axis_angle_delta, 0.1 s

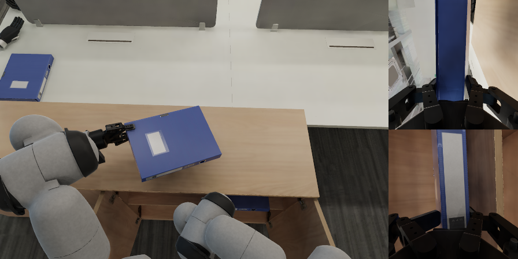R 366 -64 90, 90 -23 -36, -36 3 -93, 36. L 524 298 571, 35 -94 0, 0 0 -100, 40. Camera 51 40 1504, 46 2 -89, 3 -100 0

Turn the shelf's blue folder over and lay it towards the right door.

right position: 0.2 -0.3 -2.9; rotation: 0.62 0.76 0.18 3.5; gripper: 5.7
left position: 0.0 0.0 0.0; rotation: 0.99 -0.05 0.11 0.1; gripper: 0.0
